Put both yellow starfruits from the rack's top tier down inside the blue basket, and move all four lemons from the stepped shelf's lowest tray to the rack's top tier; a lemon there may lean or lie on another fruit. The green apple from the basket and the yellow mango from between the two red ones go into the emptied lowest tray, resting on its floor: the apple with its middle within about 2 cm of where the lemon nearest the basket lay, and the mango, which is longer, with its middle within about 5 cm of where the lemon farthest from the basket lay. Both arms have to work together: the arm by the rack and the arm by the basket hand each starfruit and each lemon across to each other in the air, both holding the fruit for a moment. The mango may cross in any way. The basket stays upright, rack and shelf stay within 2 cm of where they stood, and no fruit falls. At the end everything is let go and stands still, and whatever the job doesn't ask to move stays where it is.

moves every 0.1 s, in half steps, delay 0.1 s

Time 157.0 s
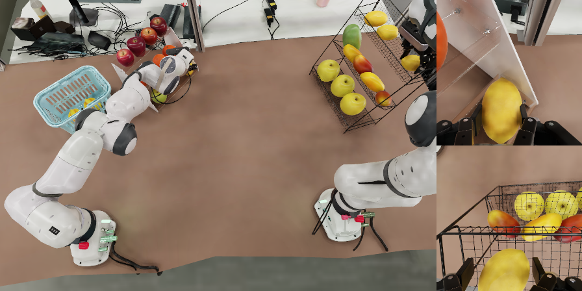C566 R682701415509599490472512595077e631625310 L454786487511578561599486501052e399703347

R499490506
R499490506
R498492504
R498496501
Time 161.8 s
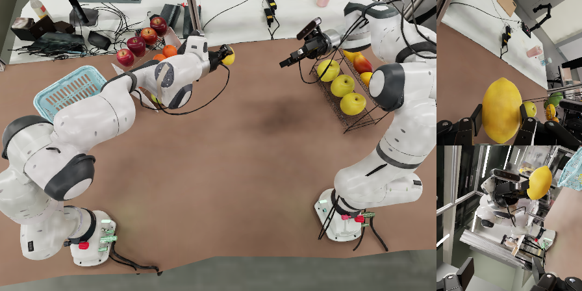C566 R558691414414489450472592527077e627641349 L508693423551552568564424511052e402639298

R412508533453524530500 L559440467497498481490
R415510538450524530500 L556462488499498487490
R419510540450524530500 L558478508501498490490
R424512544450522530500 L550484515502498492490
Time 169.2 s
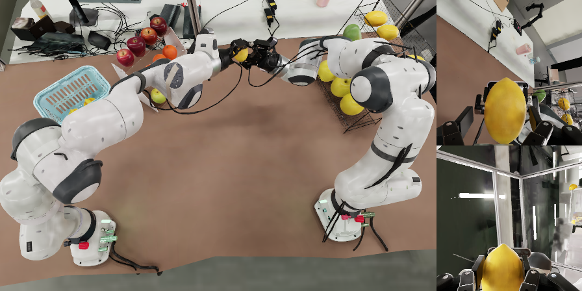C566 R517685426419442492443581488051e616646354 L519686420555548568557418512078e406641297

hold
R506508498 L493494493
R514514500 L486490485
R542520502507498496490 L469482463
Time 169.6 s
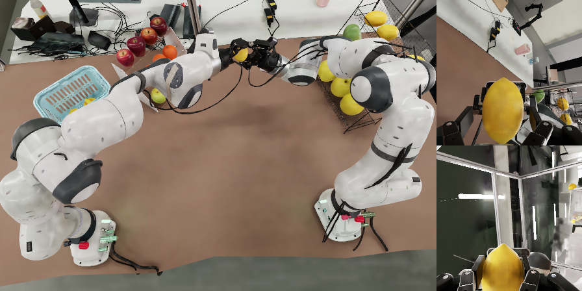C566 R517685426419442492443582487051e616646354 L519686420555548568556418512078e406641297

R567522500512494490490 L451478439
R563516495513494491490 L454488439
R574498493522490486490 L446500428493500500500
R577486486530484481490 L437510424493500500500
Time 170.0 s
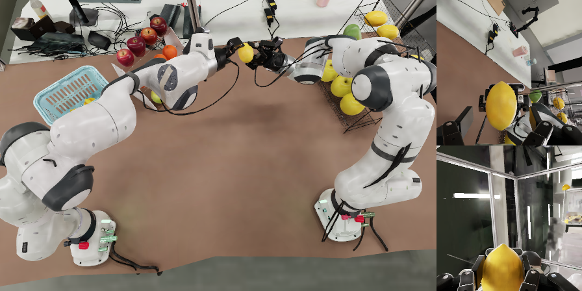C566 R523689428416446490447584490051e618646355 L515680416555546569556418510078e403637292

R586476483538480473490 L430516417
R595468482542478469490 L426518407494502499500
R601466483543478467490 L435522413493502500500
R602470482544478465490 L446526423492504498500
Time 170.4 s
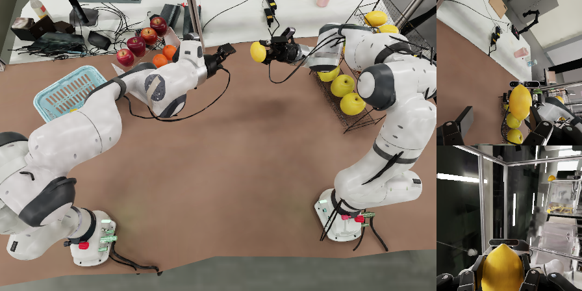C566 R536688429411460477459591501051e622645354 L507679407554546570556418510078e397632283

R600476481542476466490 L465526446492504498500
R600480481542476466490 L478522466494504499500
R599484484542476466490 L489518479
R600486486542476466490 L494512487
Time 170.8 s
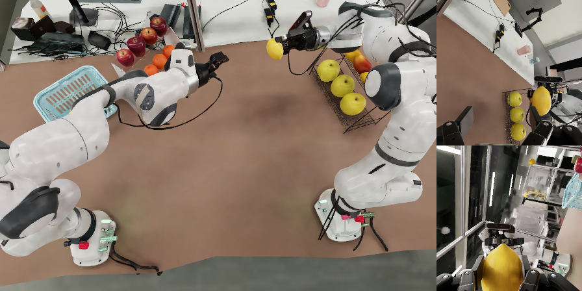C566 R550684428409482463475595517051e626643351 L502681400554548569556418512078e391629278

R603490486542476466490 L497508488
R606492487543476467490 L498506489
R607496488543474467490 L499504491
R609496489542474469490 L500502493
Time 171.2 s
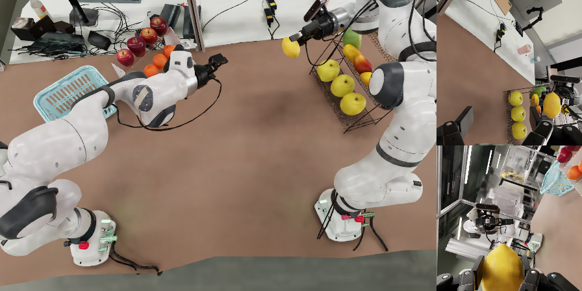C566 R564683428412507453490594533051e629642350 L501682400555548569557418512078e391629278

R609498492543474470490
R610500494543474470490
R612504497541474471490
R612504497538474471490
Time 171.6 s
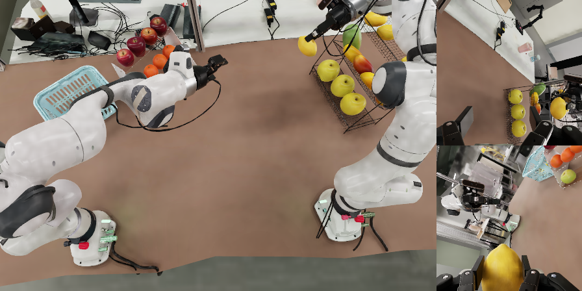C566 R579682428419531449501587550051e631642350 L501682399556548568556418512078e389629279

R613504499538472471490
R614506500537472472490
R615506502537472472490
R616506504535474473490
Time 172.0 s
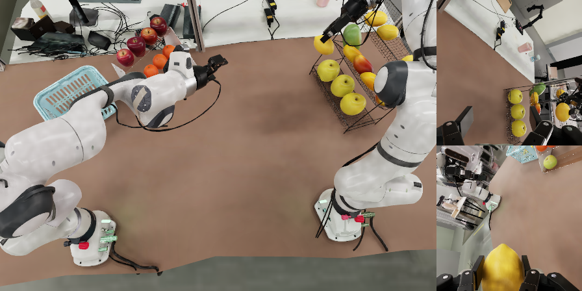C566 R594682428431552450509575565051e632642350 L501682399556548568556418512078e389629279

R616506504534474471490
R615504502532474472490
R614500500532474472490
R614498500532474472490
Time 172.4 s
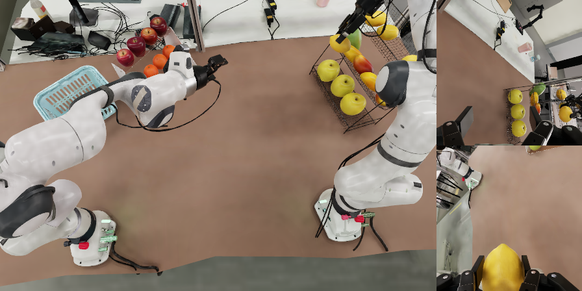C566 R609683430445570454514562578051e633642349 L501682399556548568556418512078e389629279

R602496499530476476490
R603494501530478476490
R603494501530478476490
R595496501526478478490
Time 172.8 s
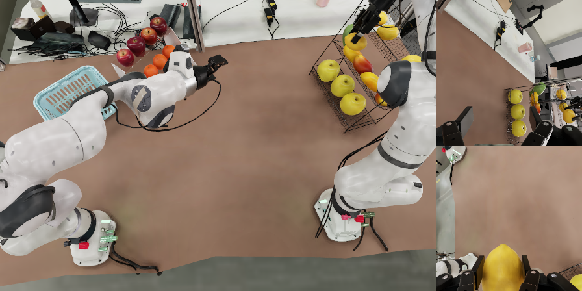C566 R624683431459582461514548586051e633640348 L501682399556548568556418512078e389629279

R597496499528478477490
R600498497528478477490
R598500494526478478490
R601498490526478478490
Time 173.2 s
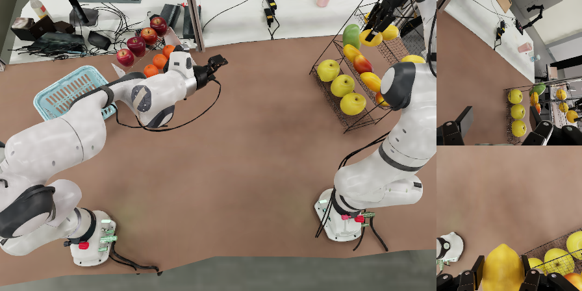C566 R637682434472591470513534593051e633638344 L501682399556548568556418512078e389629279

R601498487525478477490
R598500487524478478490
R599500484524476478490
R595502484522478479490
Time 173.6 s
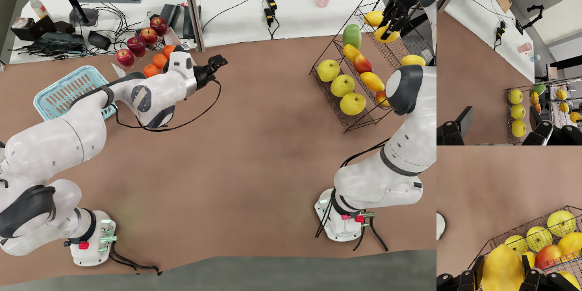C566 R652681436485597482510520597051e633634338 L501682399556548568556418512078e389629278

R586504483519478481490
R571506481516482485490
R556512480511482488490
R546516480510484489490
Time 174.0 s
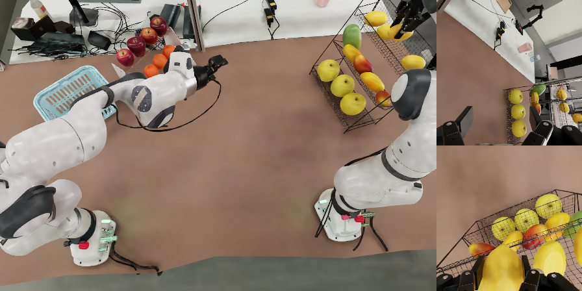C566 R663681437495600491505509599051e633631332 L501682399556548568556418512078e390629278

R540518481508486490490
R533518481506486491490
R525520479503488493490
R519522478500488496490
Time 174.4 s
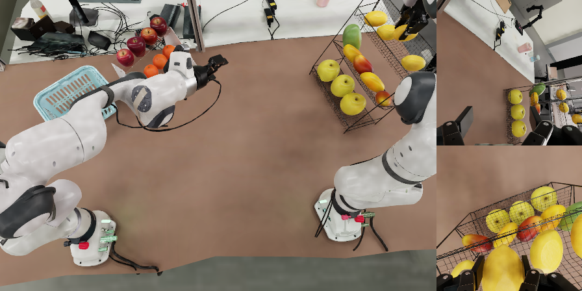C566 R668683438499600496503504600051e632630328 L501682399556548568556418512078e390629278

R515524479500490496490
R513524480500490496490
R511520481500490496490
R511514481498490497490
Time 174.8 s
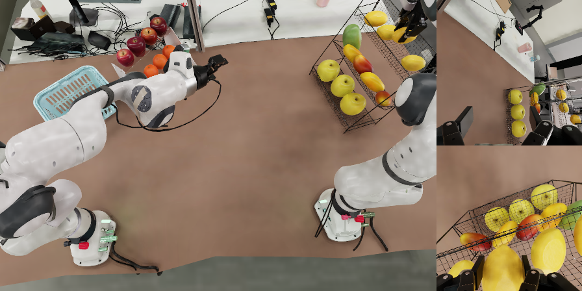C566 R669685437500600496503504600051e632629327 L501682399556548568556418512078e390629278

R509508480499490498490
R510506482499490498490
R510504482499490498490
R510504482499492498490
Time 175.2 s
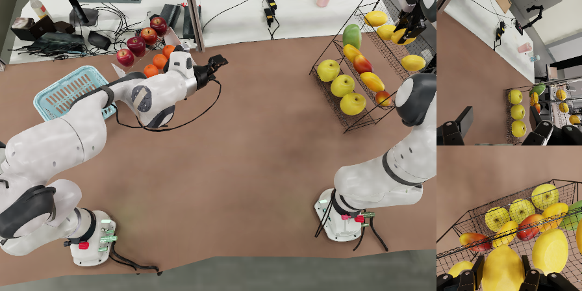C566 R669686437500600496502504600051e632629327 L501682399556548568556418512078e390629278

R509502485501494497490
R505502490
R503502493
hold
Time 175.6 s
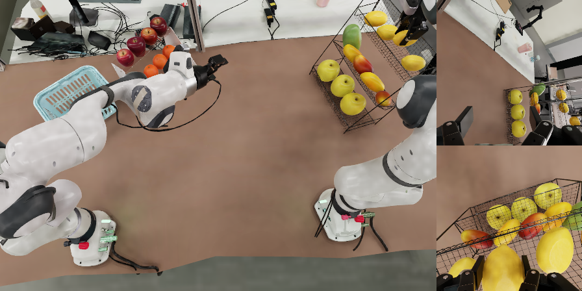C566 R670687435501600496499504600051e632628325 L501682399556548568556418512078e390629278

hold
hold
R498500504
R498500504
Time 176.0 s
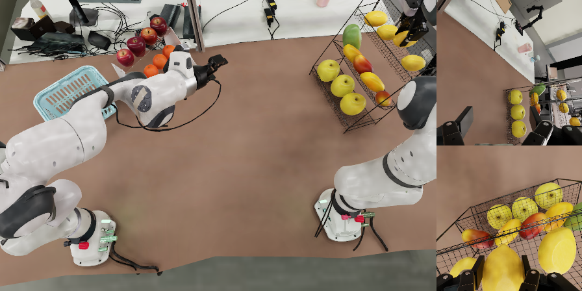C566 R670687434502600496498504600051e632628324 L501682399556548568556418512078e390629278

hold
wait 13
R502506503
R502514503
R502526503
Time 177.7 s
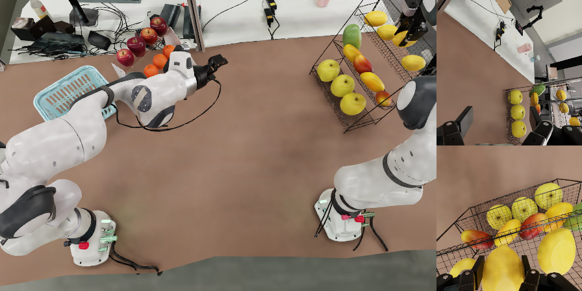C566 R670687435502600496499504600051e632628324 L501682399556548568556418512078e390629278

R501536502
R501544497
R498544494
R499534491
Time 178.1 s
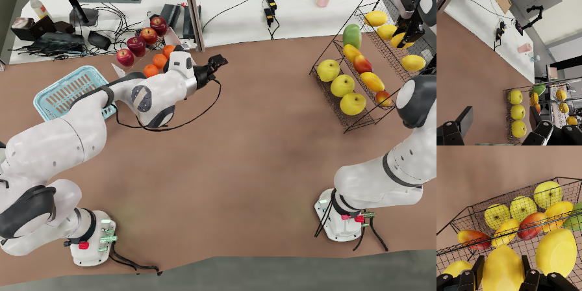C566 R671691436502600496499504600051e632628325 L501682399556548568556418512078e390629278

R498528489
R498524489
R498520489
R497522488
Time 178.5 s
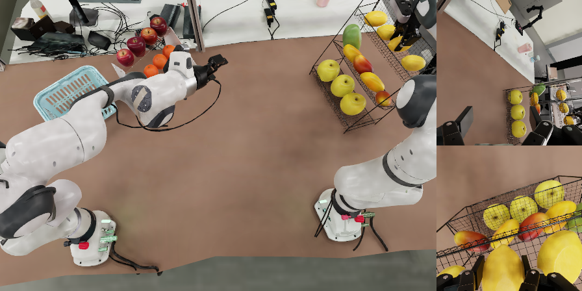C566 R671695436502600496499504600051e632628325 L501682399556548568556418512078e390629278

R497522488
R495518489
R495514489
R495510489
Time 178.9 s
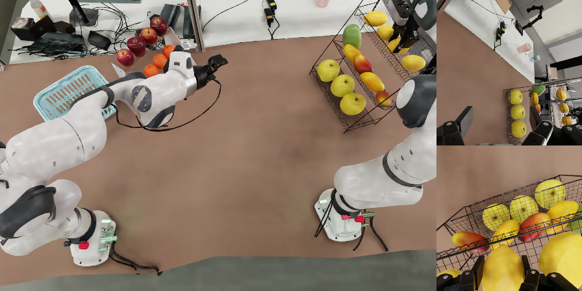C566 R671698436502600496499504600051e632628325 L501682399556548568556418512078e390629278

R495506489
R497504488
R497504488
R497504488
R497502488
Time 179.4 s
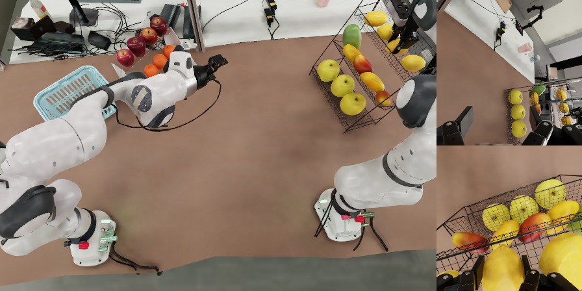C566 R671699436502600496499504600051e632628325 L501682399556548568556418512078e390629278

R495502489
R495502489
R496502491
R497502492
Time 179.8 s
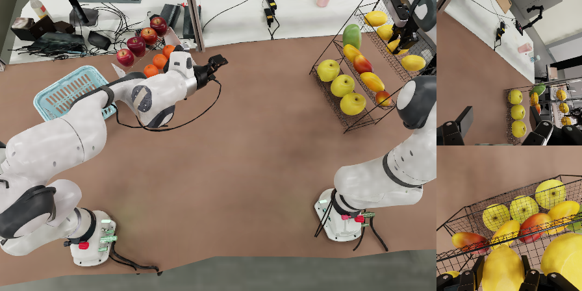C566 R671699436502600497499503600051e632628324 L501682399556548568556418512078e390629278

R497502495
hold
hold
hold
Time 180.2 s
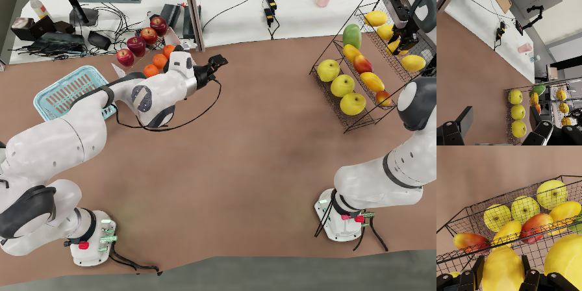C566 R671699435502600497499503600051e632628323 L501682399556548568556418512078e390629278

hold
R499502503498500501515
R499502503498500501515
R499502503498500501515
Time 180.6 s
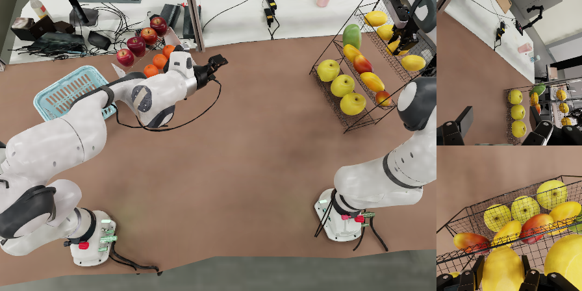C566 R671699435502600497499504600054e632628323 L501682399556548568556418512078e390629278

R499500503498500501509
R500496504
R500496504
R500494504
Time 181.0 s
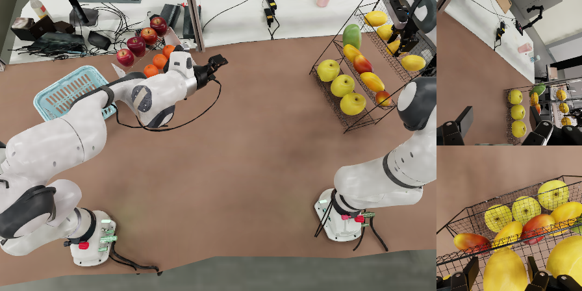C566 R670699434502600496499504600066e632628323 L501682399556548568556418512078e390629278

R500494504
R500494504
R500496504
hold
R501490502
R501482502
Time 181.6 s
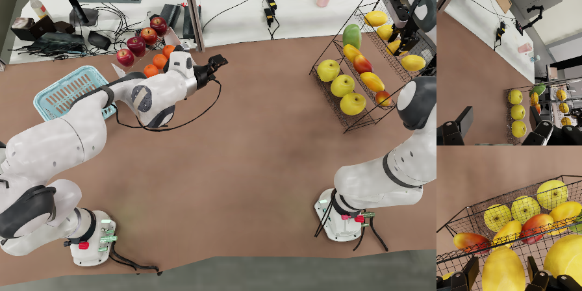C566 R671699435502600496499504600066e632628324 L501682399556548568556418512078e390629278

R501466502
R501456502
R501446502
R499440503
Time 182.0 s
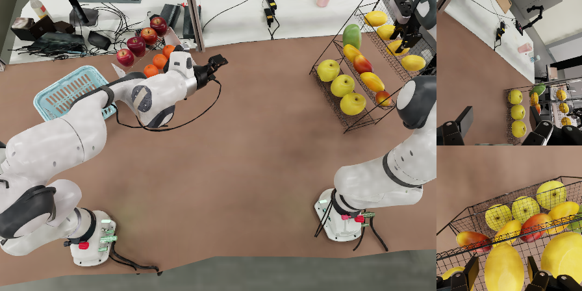C566 R670694435502600495499505600066e632628324 L501682399556548568556418512078e390629278

R472448497501500490514
R445456492501500483514
R447474491498500482512
R434496483498502475500
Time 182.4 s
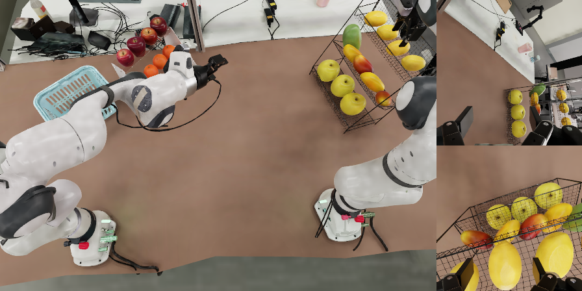C566 R667687436505600496499504600079e631628324 L501682399556548568556418512078e390629278

R433514477499504469500
R437526472498506468500
R435546473501508464500
R443562477503510460500
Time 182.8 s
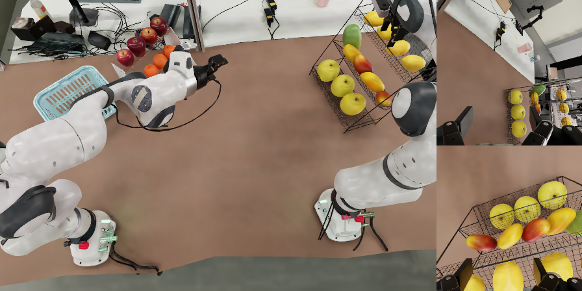C566 R656687435518598492502508600080e627627322 L501682399556548568556418512078e390629278

R461560480506508465500
R470570483505512463500
R477578486506514461500
R485562488507512467500
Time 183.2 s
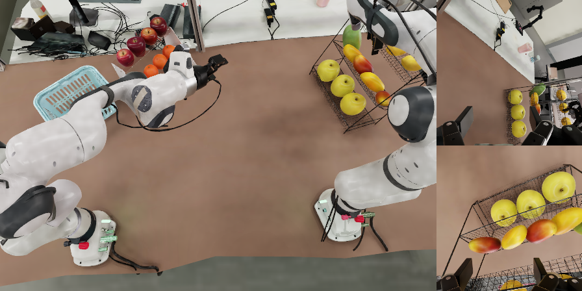C566 R648696433535593489510508599080e624627321 L501682399556548568556418512078e390629278

R493574497506514465500
R504582502508516464500
R510574505507514470500
R524582511507516470500
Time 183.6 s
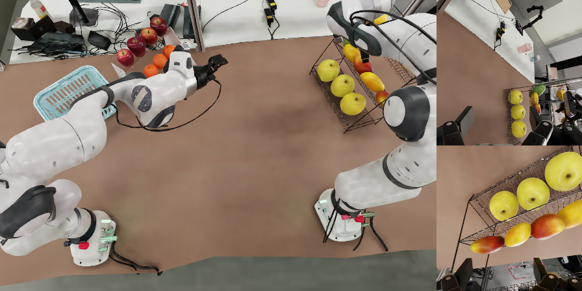C566 R646706432550586486519505598080e622628324 L501682399556548568556418512078e390629278

R537582514507518470500
R542574513508516471500
R550576511506512477500
R555576505506508484500
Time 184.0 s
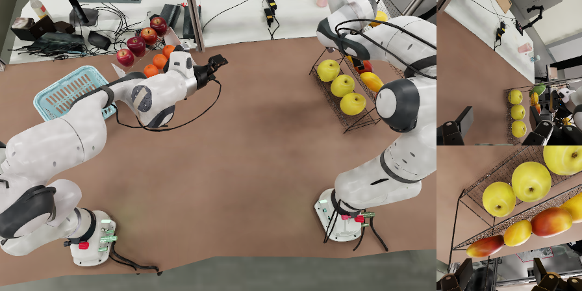C566 R651717433560578481530500595080e621631331 L501682399556548568556418512078e390629278

R550560501507504488500
R556556495506502494500
R556550490505498497500
R552548488506498498500
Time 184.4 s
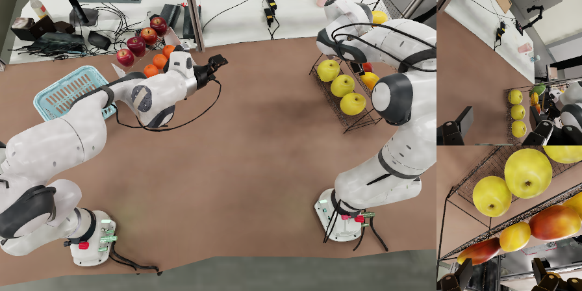C566 R658726434563575479534498594080e622633336 L501682399556548568556418512078e390629278

R547544489504496500500
R540538488504496500500
R533530493504494500500
R527526494504494500500
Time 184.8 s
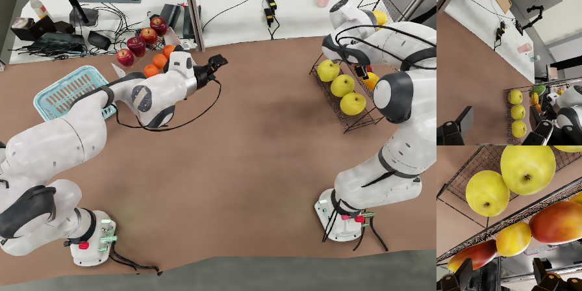C566 R664731433563574479535498594080e623633337 L501682399556548568556418512078e390629278

R520520494504494500500
R518518495503496498500
R518518495503496498500
R521518496504496500500
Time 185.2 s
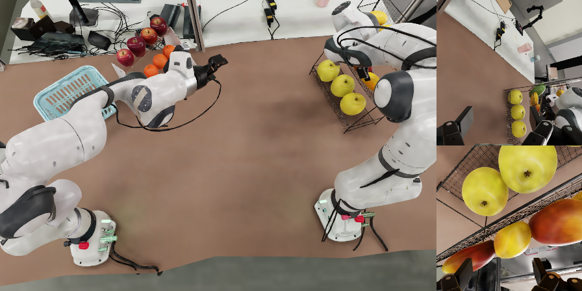C566 R667733433563574479535497594080e624633337 L501682399556548568556418512078e390629278

R522520498504494500500
R521518496504494500500
R516514495503494501500
R509512496
